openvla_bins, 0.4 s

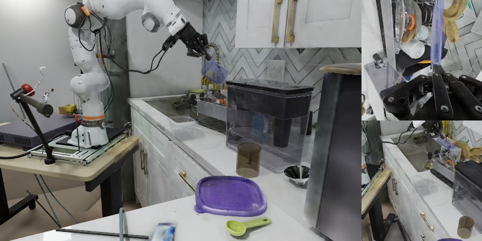R 118 -271 1095, 69 66 30, 58 -75 32, 3. Camera 368, 0 -96 -27

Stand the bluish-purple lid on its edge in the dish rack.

151 113 154 96 134 154 1
